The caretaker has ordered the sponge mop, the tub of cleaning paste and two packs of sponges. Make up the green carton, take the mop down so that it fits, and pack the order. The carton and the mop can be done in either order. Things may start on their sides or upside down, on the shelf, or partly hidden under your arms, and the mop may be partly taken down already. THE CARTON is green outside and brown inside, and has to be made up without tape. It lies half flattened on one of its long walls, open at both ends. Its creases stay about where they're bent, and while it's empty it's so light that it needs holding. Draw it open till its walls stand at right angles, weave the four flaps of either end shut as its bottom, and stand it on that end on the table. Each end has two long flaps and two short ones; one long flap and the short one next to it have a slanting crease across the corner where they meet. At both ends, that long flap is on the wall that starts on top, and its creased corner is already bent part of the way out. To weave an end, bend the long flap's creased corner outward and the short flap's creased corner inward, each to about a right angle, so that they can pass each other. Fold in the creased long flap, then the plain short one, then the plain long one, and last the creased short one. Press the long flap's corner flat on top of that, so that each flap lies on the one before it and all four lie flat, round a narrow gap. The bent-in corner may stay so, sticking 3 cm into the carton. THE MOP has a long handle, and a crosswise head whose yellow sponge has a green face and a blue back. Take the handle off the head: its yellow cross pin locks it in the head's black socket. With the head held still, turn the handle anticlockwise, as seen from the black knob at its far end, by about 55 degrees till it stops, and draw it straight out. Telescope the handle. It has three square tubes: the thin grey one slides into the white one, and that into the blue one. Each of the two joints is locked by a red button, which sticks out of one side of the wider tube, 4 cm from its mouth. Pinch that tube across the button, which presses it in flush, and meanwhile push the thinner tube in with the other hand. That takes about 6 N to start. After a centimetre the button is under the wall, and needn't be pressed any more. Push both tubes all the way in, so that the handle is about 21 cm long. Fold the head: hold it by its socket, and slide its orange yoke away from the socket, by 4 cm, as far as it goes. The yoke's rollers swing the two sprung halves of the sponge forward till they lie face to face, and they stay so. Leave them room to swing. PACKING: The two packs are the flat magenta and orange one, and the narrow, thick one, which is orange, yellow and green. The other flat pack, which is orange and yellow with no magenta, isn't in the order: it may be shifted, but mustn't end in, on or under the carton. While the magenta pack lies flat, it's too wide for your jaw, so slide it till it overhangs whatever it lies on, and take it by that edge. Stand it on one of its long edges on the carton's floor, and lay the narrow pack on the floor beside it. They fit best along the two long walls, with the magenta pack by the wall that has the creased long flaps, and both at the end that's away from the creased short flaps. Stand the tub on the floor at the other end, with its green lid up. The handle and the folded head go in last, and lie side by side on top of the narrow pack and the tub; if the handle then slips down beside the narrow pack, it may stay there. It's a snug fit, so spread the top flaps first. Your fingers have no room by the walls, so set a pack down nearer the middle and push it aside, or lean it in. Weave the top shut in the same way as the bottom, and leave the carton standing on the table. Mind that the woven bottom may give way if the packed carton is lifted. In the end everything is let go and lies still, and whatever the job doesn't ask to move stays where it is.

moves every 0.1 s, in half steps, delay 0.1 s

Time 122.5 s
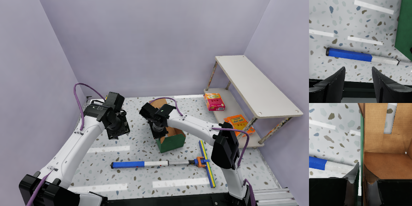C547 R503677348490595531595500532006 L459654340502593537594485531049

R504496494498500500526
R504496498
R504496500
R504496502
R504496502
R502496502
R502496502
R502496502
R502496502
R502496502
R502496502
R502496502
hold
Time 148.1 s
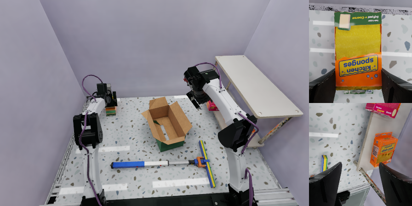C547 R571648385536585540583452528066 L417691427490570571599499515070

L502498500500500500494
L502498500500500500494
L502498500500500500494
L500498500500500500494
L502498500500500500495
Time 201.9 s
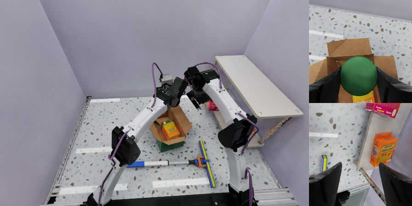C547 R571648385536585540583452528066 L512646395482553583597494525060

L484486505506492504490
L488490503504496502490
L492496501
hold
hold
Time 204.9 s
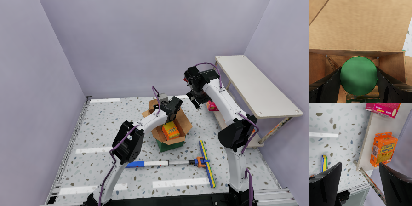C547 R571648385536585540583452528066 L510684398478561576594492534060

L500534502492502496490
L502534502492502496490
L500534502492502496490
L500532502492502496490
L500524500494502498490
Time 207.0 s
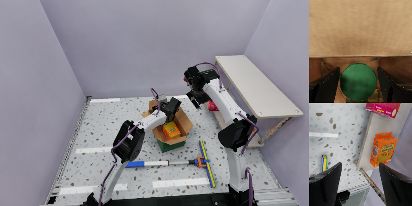C547 R571648385536585540583452528066 L510689399480563575594491533068

L498500496
L496500496
L496500496
L496500496
L498500496
L498500496
L498500496
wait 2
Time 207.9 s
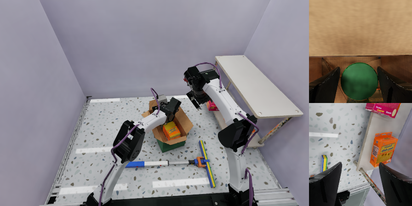C547 R571648385536585540583452528066 L509689399479564574594492533068

hold
L502496502
L502496502
L502496502
hold
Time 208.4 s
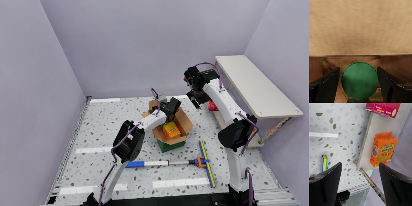C547 R571648385536585540583452528066 L509689399479564574594492533068

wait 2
R517508509506494492500 L498468500
R535518518513488487500 L498438498
R537516520513486485500 L498434498
R546498537525486486500 L497420490
R547488553535484484500 L495416480
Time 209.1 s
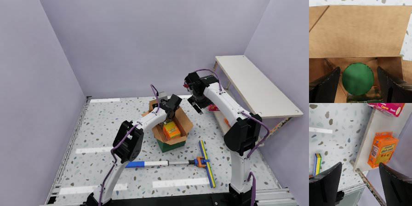C547 R575654384538583541578448534066 L510680399480563575594491533068

R555500550535482480500 L494410474
R541494543529486484500 L493434478
R539490549531484484500 L494436470498502504500
R539490553531484484500 L494440464496504504500
R549502547531482480500 L495430460496504506500
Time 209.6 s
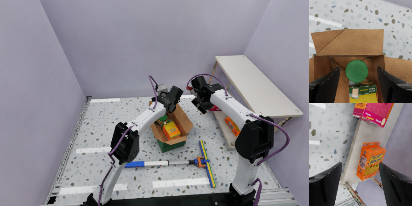C547 R583658388540575552570438535066 L510666397481563576594489533068

R544494541527486484500 L496438468
R547490547531484482500 L491438457500514504500
R549490553535480480500 L480448443500526506500
R547494547533480480500 L478460440498530506500
R549498549538478476500 L486460441502542502500
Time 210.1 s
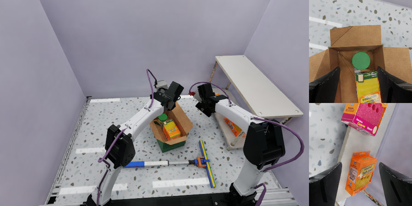C547 R592664392541566563559428537066 L507654389484563576595490528068

R544498559542472475500 L495466448506550500500
R529500554544470475500 L494488439504558504494
R515494553544470475500 L496488438506564504494
R497482550543472479500 L500486440508566502494
R485480547541474481500 L496488442508566502500
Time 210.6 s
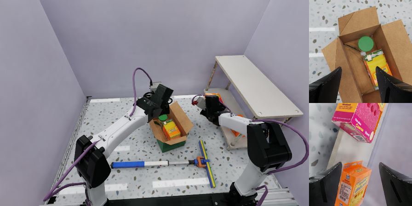C547 R600672396540549577539414534066 L502644372509561579599489497062

R479488541537476484500 L492492443508566502500
R476502533533478484500 L492502443508566502500
R470514526529478484500 L492512439506566504500
R469518520527478484500 L494518436506568504500
R463514520527478484500 L496526434506568504494
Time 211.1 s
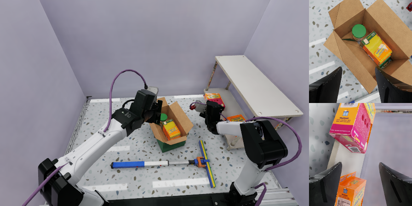C547 R599675399536534587527407525066 L497638359535558574593490464061

R457510519529476484500 L494534432506568502494
R455510519529480486500 L496544432506570502494
R457512515529484486500 L496552434506570502500
R463518516529500488500 L500562434508572502500
R469522514529512490500 L500572434508572500500
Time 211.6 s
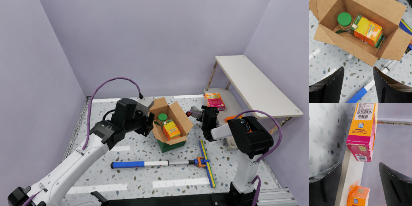C547 R594682401531522592515403518066 L491642345557556560576492435053

R477526513527526492500 L502582436508572500500
R485516517530534494500 L502586438508572499500
R493492518530528498500 L509568456506558498500
R499478510526520502500 L509570456506556496494
R502472502520512503500 L507574452506556496494
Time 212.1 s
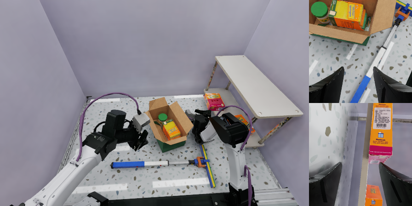C547 R591691403544514589509401511066 L489653334572556541552495415052

R498472504518506503500 L503574456504550496495
R494478506516502503500 L501578452504550496500
R492480507514500503500 L501572452504550494500
R492486507510498503500 L499576450502550496500
R492496505 L501560458498540496500
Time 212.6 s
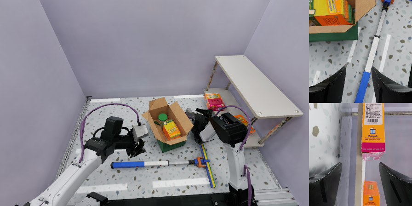C547 R592687403547508588511401503066 L487663328579555526531500405047

R494504502 L502554460496536496500
R496506502 L503558458492532496500
R498506500 L501564458488530495500
L499564458486528495500
L500558460486524495500
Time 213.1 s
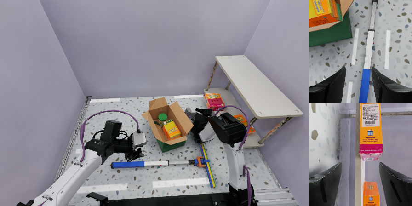C547 R591687403547507588511401502066 L486666325582555518519505402047

L500554460486522495500
L502552460484522495500
L502550460484520495500
L500548462482518495500
L502542464482516493500
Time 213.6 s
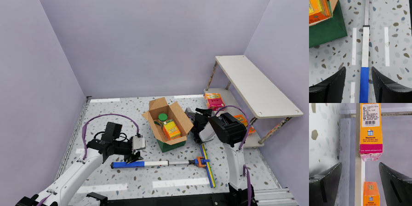C547 R591687403547507588511401502066 L486670323582555513511507401047

L502538468482512493500
L504536470482510493500
L504534470482508493500
L504534470480508493500
L504532470480508493500
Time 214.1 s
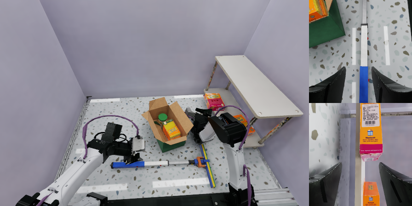C547 R591687403547507588511401502066 L485672322582556510508507401047

L506526474484508493500
L505514482490506495500
L505502490496504496500
L504498496
hold
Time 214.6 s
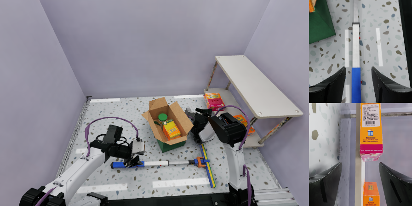C547 R591687403547507588511401502066 L486675319584554504505500400047

hold
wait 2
R502478496500508496500
R504458492499516492500
R511458523499528492500
R519456553502538494500
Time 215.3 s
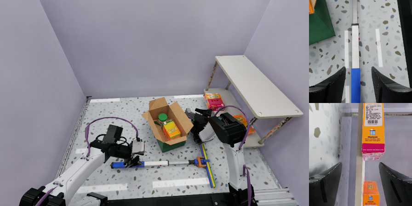C547 R591687403550509586507400506066 L486675319584553503504499400047

R522458569506540496500
R526490562498538496500
R531528542486534493500
R530536528482528493500
R533524524486524495500
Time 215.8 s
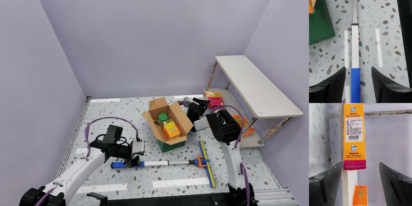C547 R590680416562504578508400498066 L486675319584553503504499400047

R531512522492522498500
R527506522496520498500
R523508515496516500500
R523514511494514498500
R523516509494514498500
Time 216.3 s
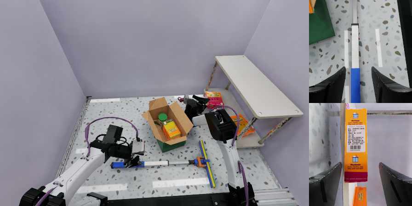C547 R591681421568505573506400502066 L486675319584553503504499400047

R525512516498516500500
R525512516498516500500
R523510513496514500500
R524510507498512500500
R522512501498510500500
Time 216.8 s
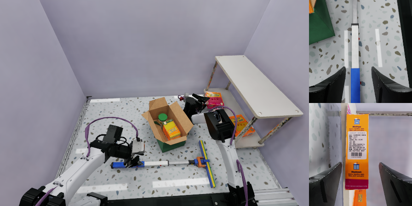C547 R592681424570506571506400502066 L486675319584553503505499400047

R520512497498510500500
R520512497498510500500
R520510497500510500500
R520510499500508500500
R518508499500508500500
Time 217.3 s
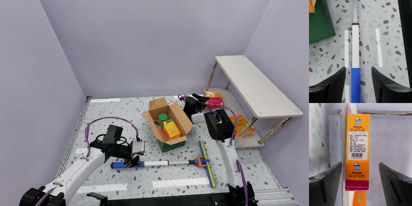C547 R593681424572506569506400503066 L486675319584554504505499400047

R512506499
R504500498
hold
R496498500
R496498502
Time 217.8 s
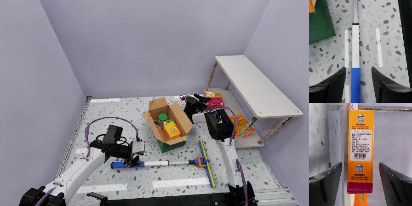C547 R595682424574506567505400503066 L486675319584554504505499400047

R496498502
R496498502
hold
R500498504502508502500
R502498506502516502500
R501500508502524502500
R504508504498530500500
R504516496494524500494
R505518490490516497494
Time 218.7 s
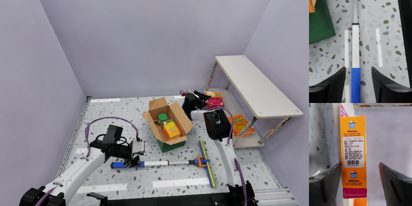C547 R595680427581504558507400497064 L486675319584554504505499400047

R503516486490508497488
R501510490494504498488
R500508494496502500488
R500508494498502500488
R498508496498500500488
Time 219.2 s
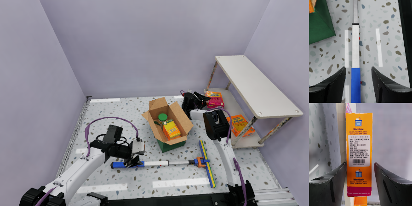C547 R596681426583506555506400500047 L486675319584554504505499400047

R498506496498500500488
R498504498498500500488
R498504498498500498488
R498504498498500498488
R498504498498500498494
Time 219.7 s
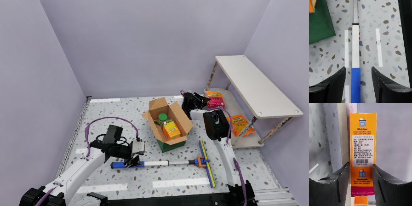C547 R596682426584506554507400501037 L486675319584554504505499400047

R498502498498500498494
R498502500498500500494
R498502500500498500504
hold
hold
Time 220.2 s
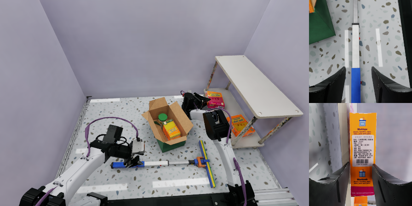C547 R596682426584506554506400501037 L486675319584554504505499400047

hold
hold
hold
hold
hold
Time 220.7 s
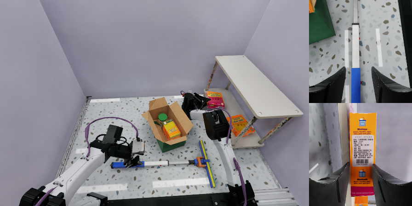C547 R596682426584506554506400500037 L486675319584554504505499400047

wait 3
R503454508
R509410515498498502500
R505366512499494510500
R503322508503492518500
R504330506513494519500
R506356504519498517500
